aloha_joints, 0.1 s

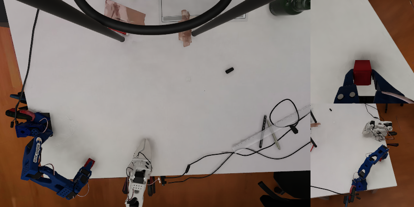R joints 48 31 -17 76 106, 168 -176 28, 0 0 -100, -58 -82 0, 30. Camera 448 298 751, 0 -27 -96, 100 0 0
[0.838, 0.537, -0.299, 1.331, 1.845, 0.26]

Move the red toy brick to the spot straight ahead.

[0.792, 0.517, -0.357, 1.403, 1.835, 0.00]
